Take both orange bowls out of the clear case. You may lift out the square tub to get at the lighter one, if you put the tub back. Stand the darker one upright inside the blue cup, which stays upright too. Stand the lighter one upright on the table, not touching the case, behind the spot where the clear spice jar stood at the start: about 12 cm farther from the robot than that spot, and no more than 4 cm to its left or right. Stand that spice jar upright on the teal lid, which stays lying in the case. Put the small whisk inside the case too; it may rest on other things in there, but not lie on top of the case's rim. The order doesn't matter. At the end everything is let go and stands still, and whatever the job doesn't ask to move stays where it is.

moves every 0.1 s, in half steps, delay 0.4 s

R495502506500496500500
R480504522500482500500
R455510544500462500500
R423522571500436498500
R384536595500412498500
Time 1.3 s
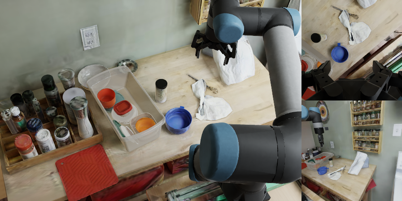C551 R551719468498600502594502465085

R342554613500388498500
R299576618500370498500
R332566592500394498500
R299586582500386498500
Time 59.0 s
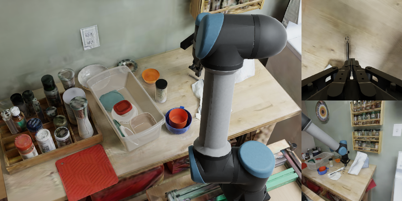C551 R552793523500600499569500572001

R502442504
R502442504
R502440504
R502444504
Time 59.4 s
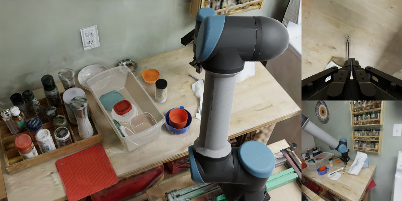C551 R552788523500600499569500572001

R502444504
R502444504
R502442504
R502440504
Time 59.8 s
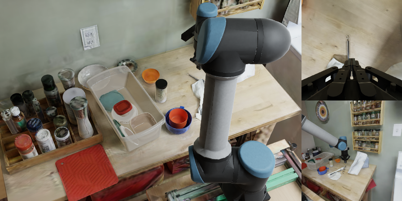C551 R552781523500600499569500572001

R502440504
R500444504
R500456504
R500468502
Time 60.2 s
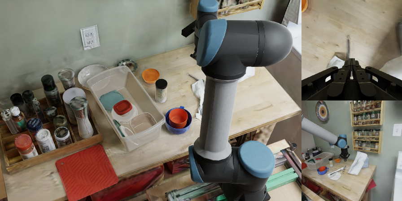C551 R552777524500600499569500572001

R500478502
R500484502
R500486502
R500488504
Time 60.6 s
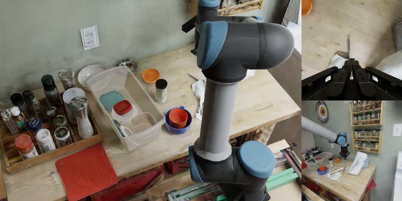C551 R552771524500600499569500572001

R500488504
R500492502
R500496502
hold
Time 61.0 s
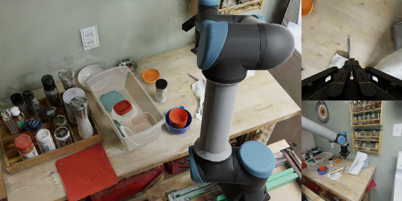C551 R552769524500600499569500572001

hold
hold
hold
R498514498500500502518
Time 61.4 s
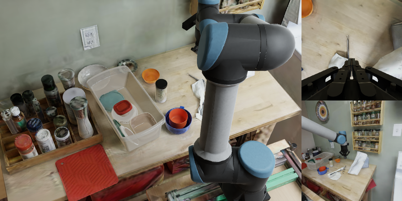C551 R552768524500600500569499572001

R498526496500500502518
R497538494500498502518
R497546490498498500518
R497552490
R497550490
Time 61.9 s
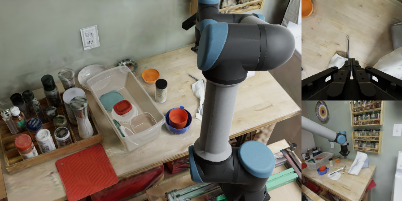C551 R552768524500600501569499572001

R495552487
R495554487
R495554487
R495556487
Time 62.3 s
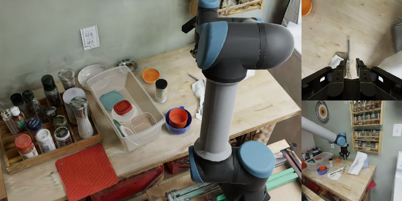C551 R552772524500600501569499572019

R495556487
R495554487
R495554489
R497554492
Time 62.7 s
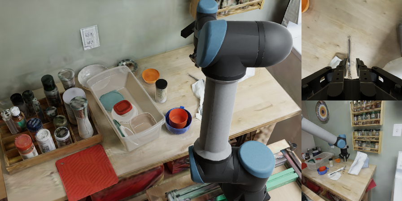C551 R552778523500600501569499573019

R497556492
R499556494
R499558494
R499558494
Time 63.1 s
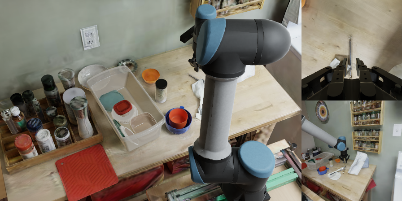C551 R551783522500600501569499573019

R501558494
R501548494
R501542494
R501536494
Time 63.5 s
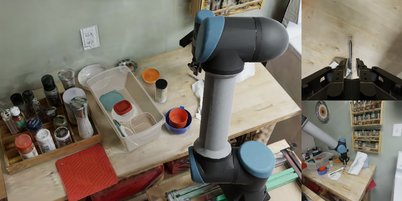C551 R551789522500600501569499573019

R501528494
R501522494
R501516494
R500512496
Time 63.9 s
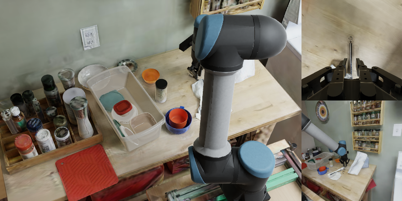C551 R551794522500600501569499573019

R500510496
R500506496
R500502498500500500481
R500500498500500500481
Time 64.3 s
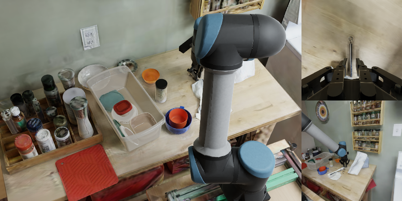C551 R551796522500600501569499573019

R500498500500500500481
R500498502500500500482
R500498502500500500494
R500498502500500500494
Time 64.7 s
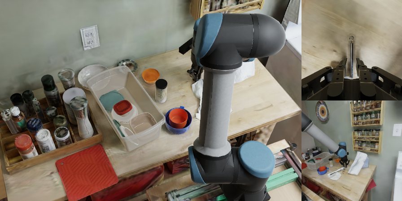C551 R551798521500600500569500573018

R500498502500500500494
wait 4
R507496509
R516494518
R518494518
R518486518
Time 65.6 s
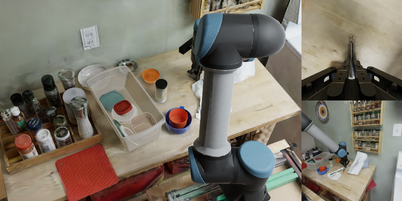C551 R551798521500600500569500573006

R518480516
R513470511
R509462509
R506454505
R504450504
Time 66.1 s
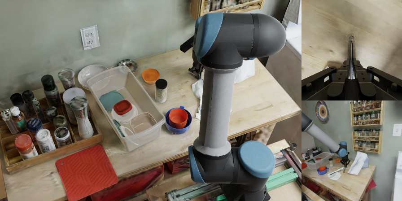C551 R552796523500600500569500573006

R504448502
R504450502
R504448500
R502448500
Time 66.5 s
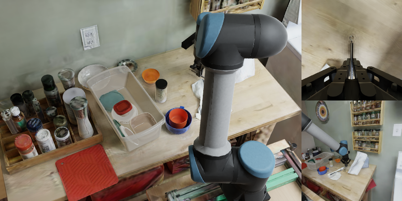C551 R553793524500600499569500573006

R502448500
R502448500
R502446500
R502448500
